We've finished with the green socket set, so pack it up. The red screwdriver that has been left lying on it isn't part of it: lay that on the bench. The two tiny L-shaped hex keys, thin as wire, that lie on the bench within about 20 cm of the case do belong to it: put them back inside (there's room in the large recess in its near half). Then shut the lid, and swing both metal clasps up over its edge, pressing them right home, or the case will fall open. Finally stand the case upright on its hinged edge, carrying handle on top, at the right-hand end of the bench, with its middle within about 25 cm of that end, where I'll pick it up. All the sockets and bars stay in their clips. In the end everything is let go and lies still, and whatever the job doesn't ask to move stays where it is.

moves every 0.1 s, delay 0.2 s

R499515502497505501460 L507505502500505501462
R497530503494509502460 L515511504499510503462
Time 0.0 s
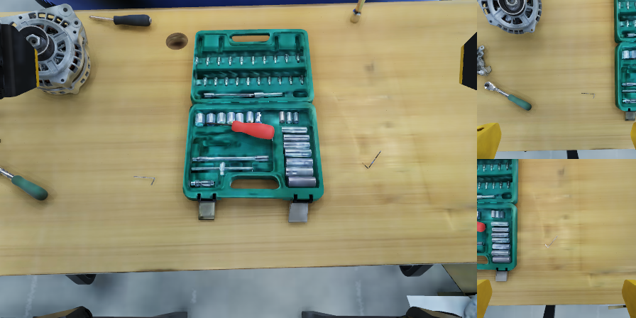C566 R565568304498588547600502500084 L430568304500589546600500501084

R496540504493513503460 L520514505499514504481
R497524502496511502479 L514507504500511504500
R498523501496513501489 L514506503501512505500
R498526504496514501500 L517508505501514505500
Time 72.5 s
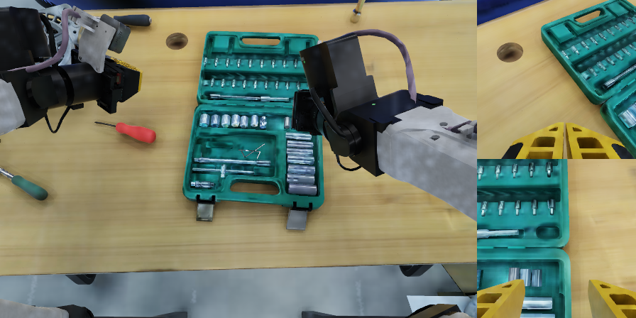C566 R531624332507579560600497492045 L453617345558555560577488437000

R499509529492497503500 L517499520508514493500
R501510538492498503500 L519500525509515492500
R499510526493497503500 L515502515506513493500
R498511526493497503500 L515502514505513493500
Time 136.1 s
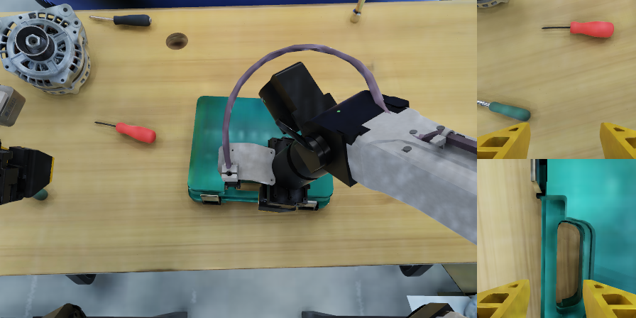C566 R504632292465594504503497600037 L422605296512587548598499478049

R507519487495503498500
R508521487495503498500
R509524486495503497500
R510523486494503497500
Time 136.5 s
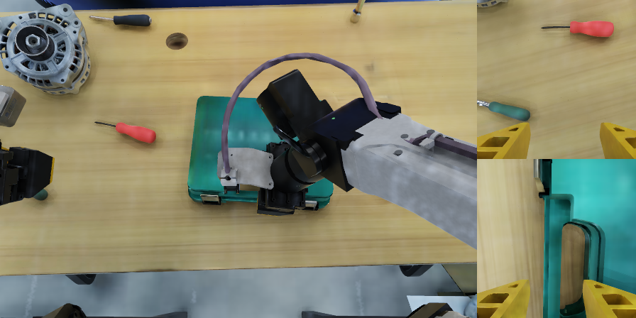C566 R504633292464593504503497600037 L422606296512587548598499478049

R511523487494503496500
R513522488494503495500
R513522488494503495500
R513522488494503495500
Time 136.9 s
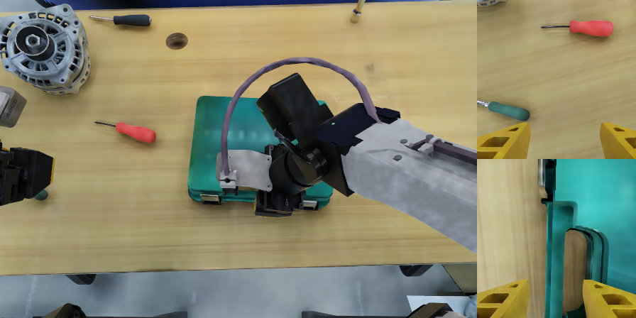C566 R503633292462592504503497600037 L422606295512587548597498478049

R513521488494503495500
R513522488494503494500
R514522488494503494500
R514521488494503494500
R511522489494503494483
R509523489494503495483
R508522489494503495491
R507520490494504495500
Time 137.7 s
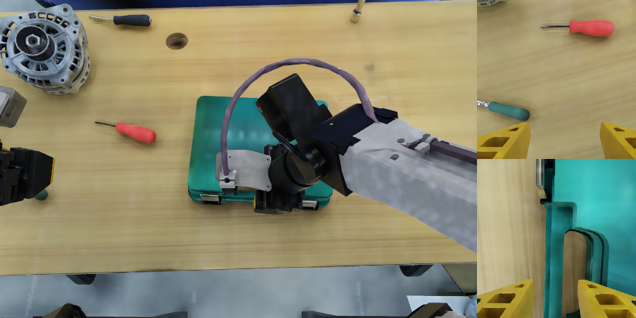C566 R502635292463593503502497600021 L422606295512587548597498478049

R507519490495504495500
R509519491495504495500
R511518495495504495479
R511517498495503495479
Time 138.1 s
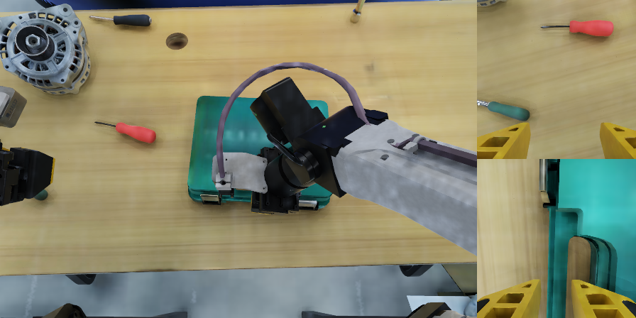C566 R501635291463593503503498600021 L422606295512587548597498478049

R512516495495503495490
R512516495496501495490
R511516495496501495490
R511516495496501495490
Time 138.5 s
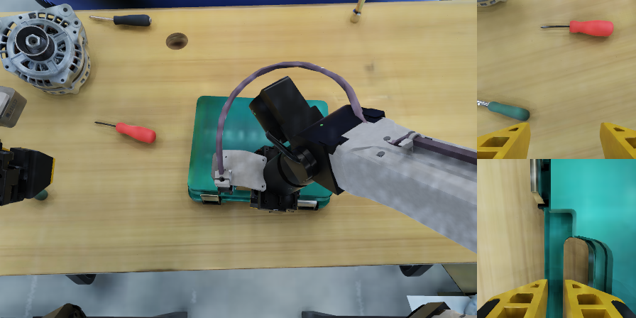C566 R501636292463593503505499600010 L422606295512587548597498478049

R511515495496501496490
R511516495496501495490
R511516495496501495490
R511516495496501495490
R511516495496501495490
R511515495496501495490
R511515495497501495490
R498499502491506496490
R484482508486511497490
R476472515484516499490
R470465518483521504490
R470463520483524507490
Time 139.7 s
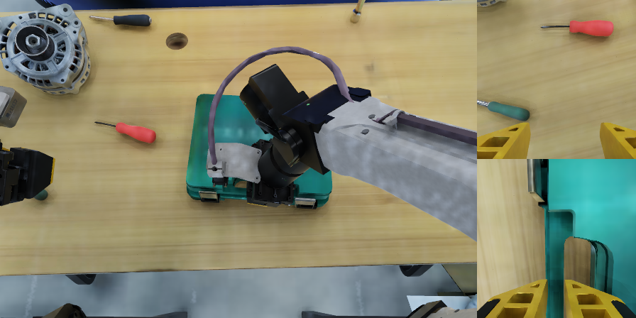C566 R499633294469595494510509599011 L422606295512587548597498478049

R470462521483526510490
R472462521482527512490
R473460522481527514490
R475456523480527516490
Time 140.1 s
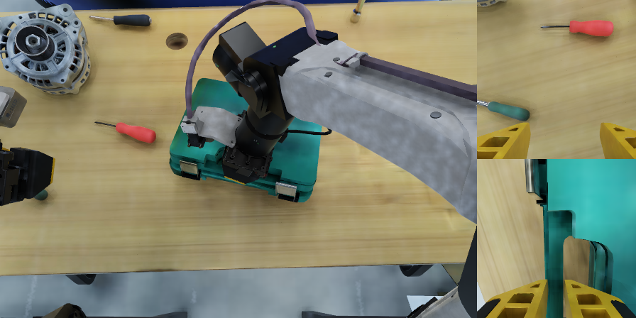C566 R491626301468594487528522593010 L422606295512587548597498478049

R478452525480528517490
R481448527480528518490
R483444527481528519490
R487441529482527520490
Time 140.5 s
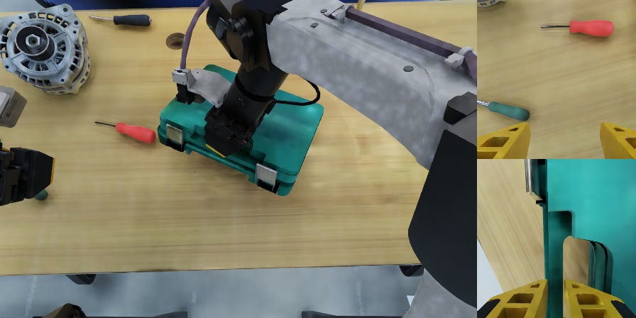C566 R486618309458589480545539580010 L422606295512587548597498478049

R490438530484526521490
R495436531486526521490
R499433532488525521490
R505433531489525522490
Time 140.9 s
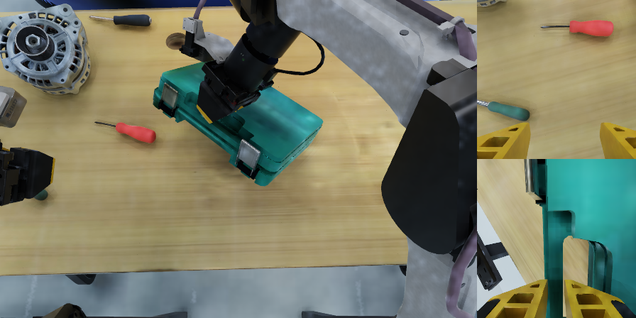C566 R483610318443579477557558559010 L422606295512587548597498478049

R510432530491525524490
R518434525493524525490
R525436522495523524490
R522439511497517522490
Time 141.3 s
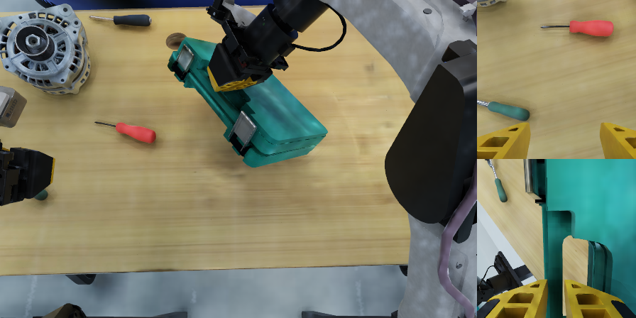C566 R488605330432572485564568535010 L422606295512587548597498478049

R526439503498515522490
R530437498498516521490
R534437497498517521490
R539438498499518520490
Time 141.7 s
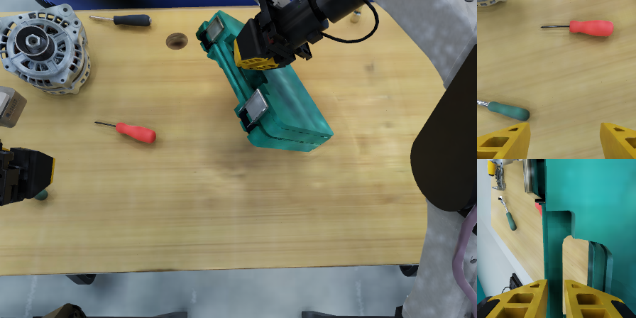C566 R497604337424565496562575523010 L422606295512587548597498478049

R540439499500518520490
R539439498501517520490
R539439496502517521490
R538439494503516521490
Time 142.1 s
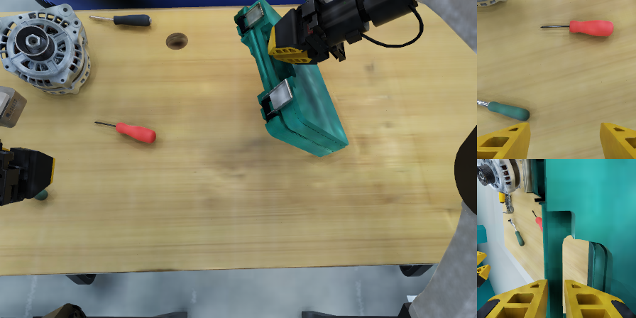C566 R512602342420560509560579508010 L422606295512587548597498478049

R538439493504515522490
R538439492505515522490
R538439491506514522490
R538441490506514521490
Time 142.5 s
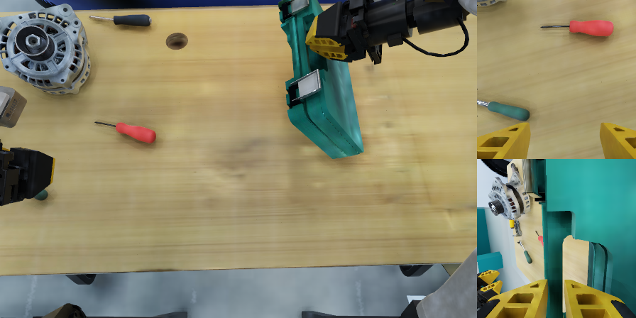C566 R528601346419553527553584495010 L422606295512587548597498478049

R523442488507508518490
R522442487507508518490
R525442486509508519490
R532442485509510520490
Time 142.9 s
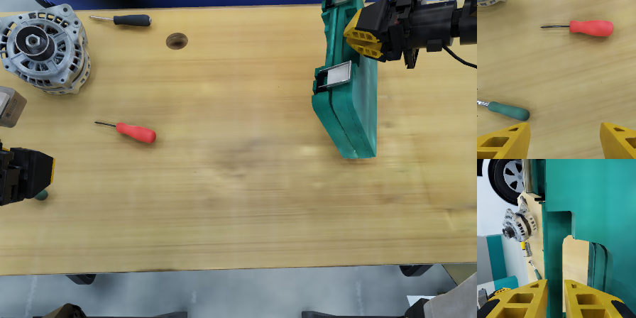C566 R539600347421549538548587489010 L422606295512587548597498478049

R524443485508507518490
R525444484509508517490
R526444483510508517490
R531444482510509519490
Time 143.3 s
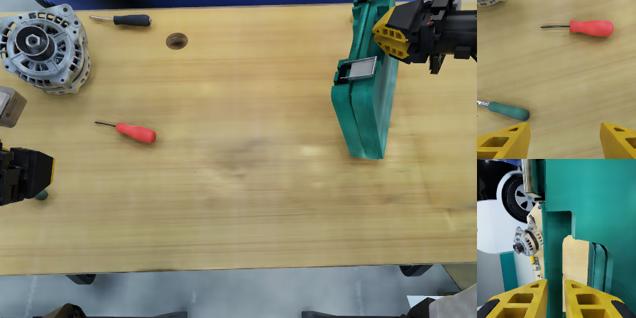C566 R551599348424543550540590484010 L422606295512587548597498478049

R521444482510505516490
R523446481510506516490
R524446479511507516490
R529446477511508517490
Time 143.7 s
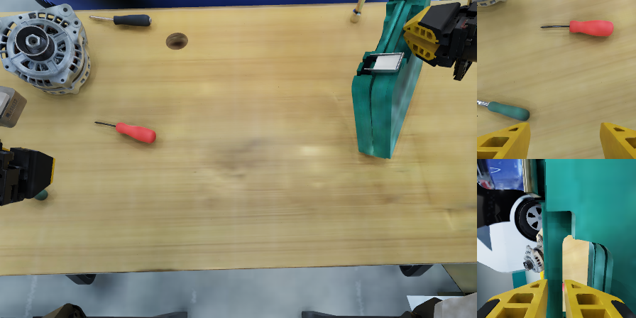C566 R563598348430536561532593481010 L422606295512587548597498478049

R534447475511509516490
R535447474512509515490
R531448474511508514490
R528449473511507513490
